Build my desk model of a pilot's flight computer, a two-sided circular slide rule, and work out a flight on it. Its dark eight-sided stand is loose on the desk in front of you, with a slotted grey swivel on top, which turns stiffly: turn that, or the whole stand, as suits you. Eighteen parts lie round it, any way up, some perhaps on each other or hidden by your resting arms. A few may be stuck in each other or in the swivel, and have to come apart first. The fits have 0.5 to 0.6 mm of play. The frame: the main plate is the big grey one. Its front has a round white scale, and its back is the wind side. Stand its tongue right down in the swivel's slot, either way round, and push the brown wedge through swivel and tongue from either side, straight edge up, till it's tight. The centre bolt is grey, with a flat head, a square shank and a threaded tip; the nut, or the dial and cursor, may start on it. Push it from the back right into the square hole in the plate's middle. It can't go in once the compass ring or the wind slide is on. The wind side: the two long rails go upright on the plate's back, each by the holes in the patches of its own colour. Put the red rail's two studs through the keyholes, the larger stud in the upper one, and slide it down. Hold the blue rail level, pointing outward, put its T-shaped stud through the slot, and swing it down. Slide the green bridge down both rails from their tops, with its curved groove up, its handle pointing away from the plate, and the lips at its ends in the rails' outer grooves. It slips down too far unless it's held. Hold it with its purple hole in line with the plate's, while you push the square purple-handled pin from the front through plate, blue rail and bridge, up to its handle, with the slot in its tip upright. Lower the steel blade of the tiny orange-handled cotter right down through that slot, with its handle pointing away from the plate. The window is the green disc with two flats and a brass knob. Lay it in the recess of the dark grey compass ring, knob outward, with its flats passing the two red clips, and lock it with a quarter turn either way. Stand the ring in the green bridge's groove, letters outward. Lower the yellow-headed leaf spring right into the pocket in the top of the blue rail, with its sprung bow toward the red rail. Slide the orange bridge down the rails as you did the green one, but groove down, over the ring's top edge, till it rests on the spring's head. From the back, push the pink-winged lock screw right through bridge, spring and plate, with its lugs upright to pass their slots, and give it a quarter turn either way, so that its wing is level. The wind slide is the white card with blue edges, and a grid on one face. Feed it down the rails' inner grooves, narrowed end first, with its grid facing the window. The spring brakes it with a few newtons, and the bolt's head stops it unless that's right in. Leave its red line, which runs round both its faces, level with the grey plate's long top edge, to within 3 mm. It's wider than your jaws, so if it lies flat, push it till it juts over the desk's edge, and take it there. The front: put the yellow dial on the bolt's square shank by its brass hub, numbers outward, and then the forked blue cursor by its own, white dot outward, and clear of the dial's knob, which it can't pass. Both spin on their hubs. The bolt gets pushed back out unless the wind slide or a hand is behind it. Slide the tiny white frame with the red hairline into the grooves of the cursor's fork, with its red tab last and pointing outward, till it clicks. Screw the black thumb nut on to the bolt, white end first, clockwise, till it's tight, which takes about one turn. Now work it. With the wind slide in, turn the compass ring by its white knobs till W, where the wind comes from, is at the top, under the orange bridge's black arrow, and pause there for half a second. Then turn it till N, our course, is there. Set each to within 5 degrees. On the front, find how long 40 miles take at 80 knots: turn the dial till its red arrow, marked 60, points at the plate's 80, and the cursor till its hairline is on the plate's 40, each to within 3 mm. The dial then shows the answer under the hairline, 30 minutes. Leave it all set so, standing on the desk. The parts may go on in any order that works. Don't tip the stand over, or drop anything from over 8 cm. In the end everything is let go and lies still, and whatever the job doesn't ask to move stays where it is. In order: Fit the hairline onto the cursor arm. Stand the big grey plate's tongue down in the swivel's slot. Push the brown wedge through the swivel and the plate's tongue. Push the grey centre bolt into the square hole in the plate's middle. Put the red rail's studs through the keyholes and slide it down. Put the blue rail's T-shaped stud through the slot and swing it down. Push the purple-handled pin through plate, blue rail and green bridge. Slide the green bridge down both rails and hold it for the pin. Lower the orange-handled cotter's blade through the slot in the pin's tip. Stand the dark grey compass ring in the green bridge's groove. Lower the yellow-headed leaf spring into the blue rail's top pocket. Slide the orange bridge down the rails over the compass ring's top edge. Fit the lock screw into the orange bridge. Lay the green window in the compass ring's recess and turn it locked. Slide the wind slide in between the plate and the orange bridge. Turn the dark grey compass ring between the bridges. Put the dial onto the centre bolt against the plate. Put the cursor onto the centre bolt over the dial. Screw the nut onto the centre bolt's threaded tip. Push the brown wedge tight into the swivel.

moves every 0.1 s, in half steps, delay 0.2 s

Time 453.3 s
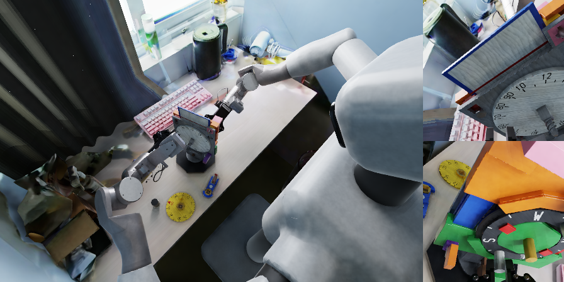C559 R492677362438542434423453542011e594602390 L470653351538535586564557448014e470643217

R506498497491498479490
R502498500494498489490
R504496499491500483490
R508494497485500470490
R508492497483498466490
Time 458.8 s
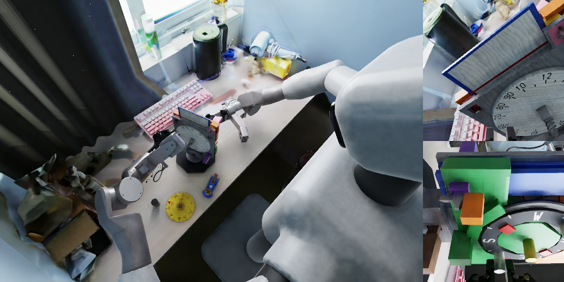C559 R482674367415499447500400503012e595623384 L470653351538535586564557448014e470643217

hold
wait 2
R500498500500500500514
R500498500500500500510
R500498500500500500508
R502500500
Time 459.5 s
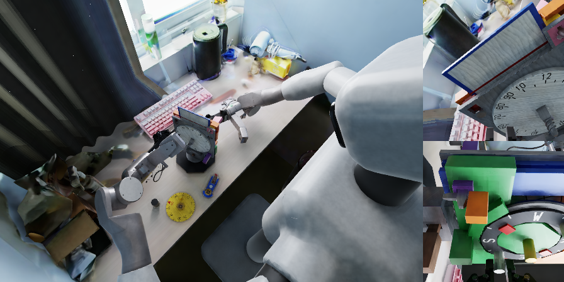C559 R482675367415498448501400502016e595624384 L470653351538535586564557448014e470643217

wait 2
R504500501
R507500503
R507500505
R507500503
R507500503
R508502503
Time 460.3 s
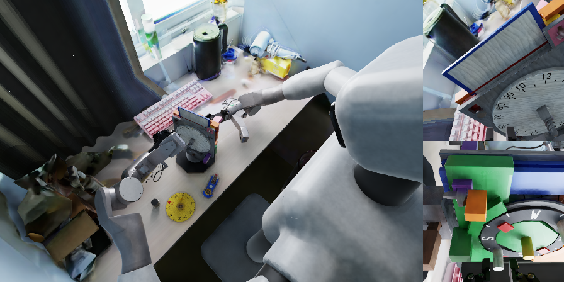C559 R483674368415498448501400502021e595624384 L470653351538535586564557448014e470643217

R508502503
R508502503
R508502503
R507500503
R504500501
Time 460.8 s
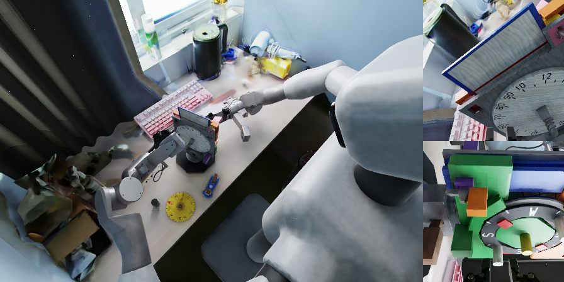C559 R485674369415498448501400502021e596623384 L470653351538535586564557448014e470643217

hold
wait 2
L504498499e498496498
L512490500498504498500e486484498
L526484496492508499500e467464499
L531482491488512500500e455446497
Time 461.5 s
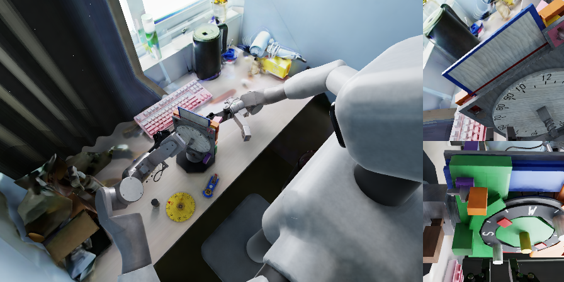C559 R485674369415498448501400502021e597623384 L471653351539535585564556448014e469641216

L534486483484512500500e450430493
L524496470476508500500e450418487
L516502455471506498500e457408480
L502508443469500496500e465404471
L488514433467492495500e478404461
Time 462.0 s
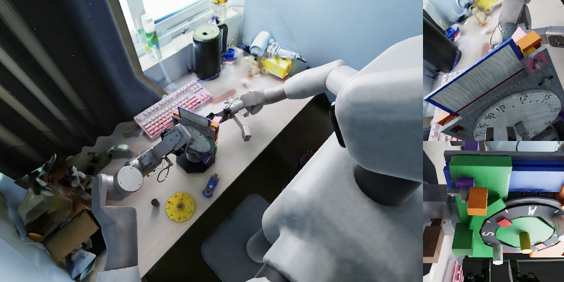C559 R485674369415498448501400502021e597623384 L478650346547545576561545435014e460626214

L477516427466484491500e491410455
L470512423468480489500e505420451
L469510424472478486500e515432449
L472504431478476485500e519446451
L476502445482478487500e522462458
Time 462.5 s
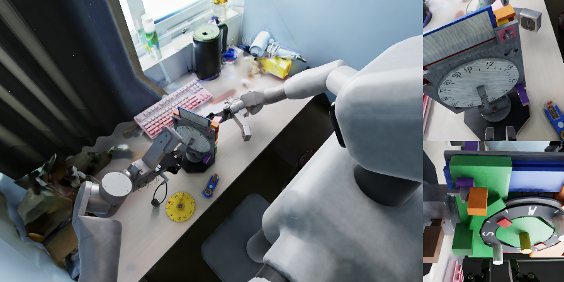C559 R485674369415498448501400502021e597623384 L475653329546561565572518433014e456605204

L484500460488484490500e518474469
L492500475493490493500e511486480
L496500488e507494491
hold
hold
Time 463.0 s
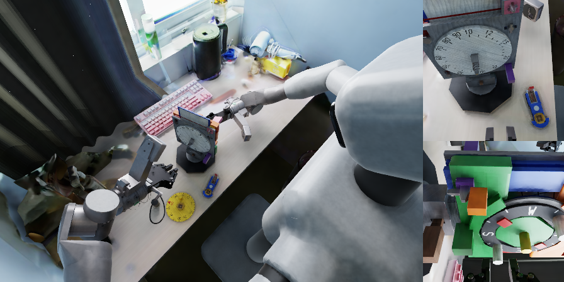C559 R485674369415498448501400502021e597623384 L471653318543564564582502443014e460597196

hold
hold
L503502504e498500502
L507508521497494494500e490504516
L518518540492488489500e479506533
L525532549486486488500e469506551
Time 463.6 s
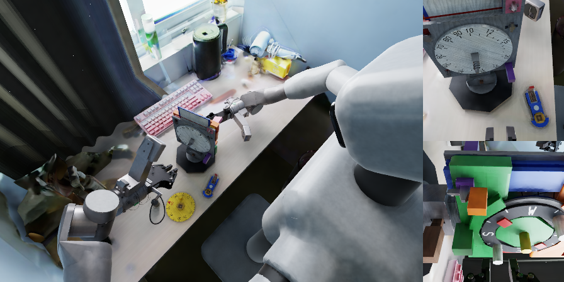C559 R485674369415498448501400502021e597623384 L471653319542564564583501444014e459597197

L534548550478486491500e463502566
L536566539471486496500e463496578
L537580521462488502500e465488588
L530590496453490511500e468478596
L518592471449496522500e474468599
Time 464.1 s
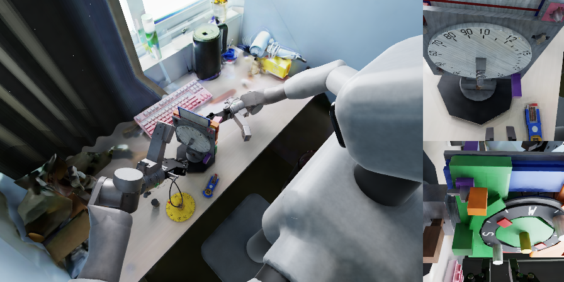C559 R485674369415498448501400502021e597623384 L478666329538573557590485459014e452597212

L500586447448502530500e484460595
L478570434451504536500e491456588
L463550429455506537500e499456577
L456532436463508536500e503460564
L458516450472508528500e505468548
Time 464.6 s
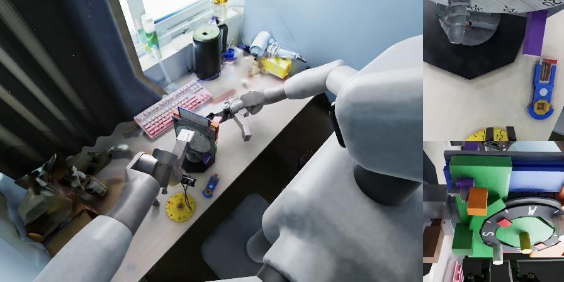C559 R485674369415498448501400502021e597623384 L478687317516597518594490469014e447589235

L471506470482504517500e504480530
L487502492495502507500e502490512
L496500501
hold
hold
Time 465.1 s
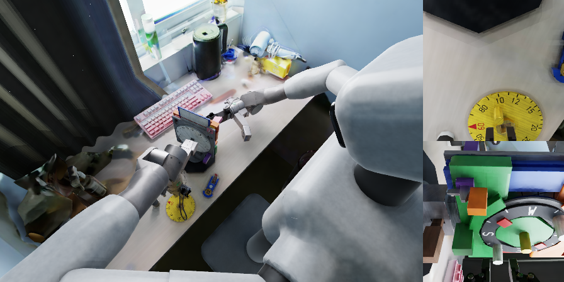C559 R485674369415498448501400502021e597623384 L471690308500600500594500466014e448583244

hold
L500500502500500500509
L500500502500500500509
L500500500500500500506
hold
hold
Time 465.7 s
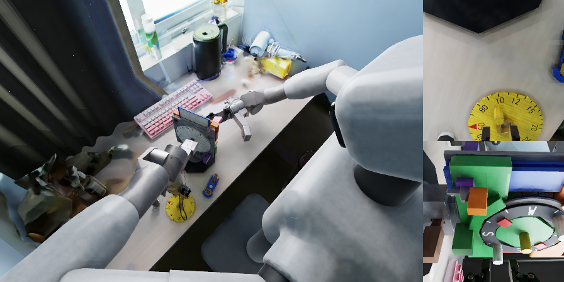C559 R485674369415498448501400502021e597623384 L471690308500600501594500466022e448583244

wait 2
L500508502
L500514502
L500522500e504488524
L498526500e506486525
L496522499
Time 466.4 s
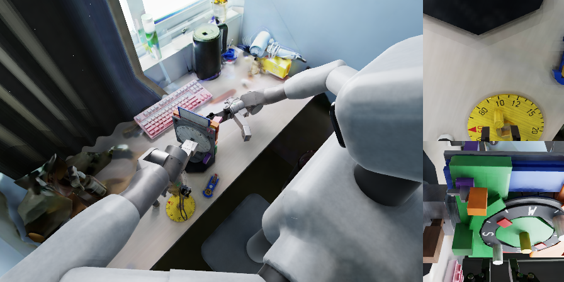C559 R485674369415498448501400502021e597623384 L472692308500600501594500466022e448583244

L498514498
L500512498
L498514500
L498516500
L500512500
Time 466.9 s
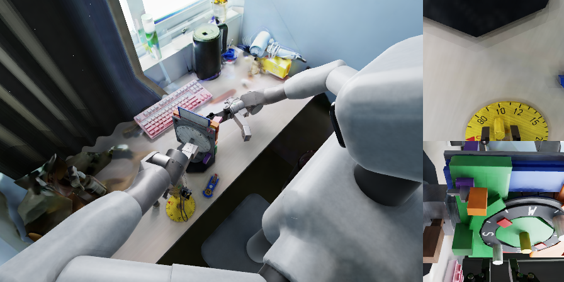C559 R485674369415498448501400502021e597623384 L471696308500600501594500466022e448582247

L500510500
L500510502
L498508502500500500478
L500504500500500500478
L500502500498500500489
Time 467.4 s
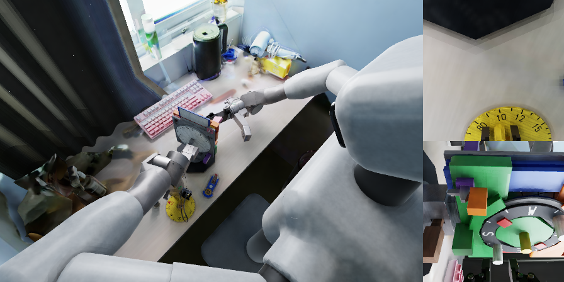C559 R485674369415498448501400502021e597623384 L471699308500600501594500466017e448583248

L500502500498500500489
L500502500500500500489
hold
hold
hold
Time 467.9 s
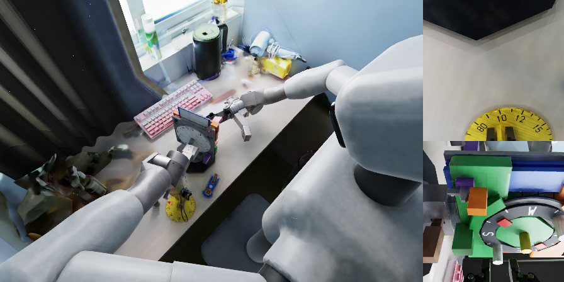C559 R485674369415498448501400502021e597623384 L471699308500600500594500466012e448583249

hold
L500496500
L500490500
L502480500
L504470499504500499490
L510468499510498497490
L514472498515496492490
L514472500519496489490
L514472500521496489490
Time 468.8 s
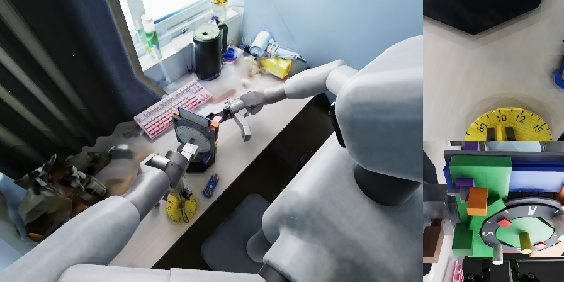C559 R485674369415498448501400502021e597623384 L473694307502600505594499467012e448582243

L514472502524496486490
L513472504526496486490
L509474509528494486490
L510474511532494483490e518538406
L508474513532496483490e523542410
